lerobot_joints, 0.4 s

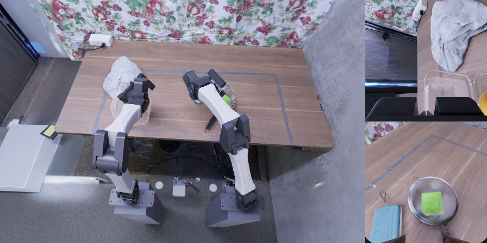R joints 29 130 123 -69 52 76, 473 -106 134, 52 -61 -60, -79 -61 -6, 66. L joints -5 97 68 -8 -44 43, 429 346 178, 64 63 -43, -5 -53 -85, 1. Camera -140 24 981, 49 1 -87, 4 -100 1
{"right_j1.pos": 29.3, "right_j2.pos": 129.9, "right_j3.pos": 123.2, "right_j4.pos": -68.9, "right_j5.pos": 51.6, "right_j6.pos": 76.4, "right_grip.pos": 89, "left_j1.pos": -5.4, "left_j2.pos": 96.7, "left_j3.pos": 68.4, "left_j4.pos": -8.4, "left_j5.pos": -43.7, "left_j6.pos": 42.6, "left_grip.pos": 1}

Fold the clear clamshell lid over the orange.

{"right_j1.pos": 29.3, "right_j2.pos": 129.7, "right_j3.pos": 123.2, "right_j4.pos": -68.8, "right_j5.pos": 51.4, "right_j6.pos": 76.4, "right_grip.pos": 89, "left_j1.pos": -12.2, "left_j2.pos": 100.8, "left_j3.pos": 61.7, "left_j4.pos": 13.6, "left_j5.pos": -59.9, "left_j6.pos": 57.8, "left_grip.pos": 0}
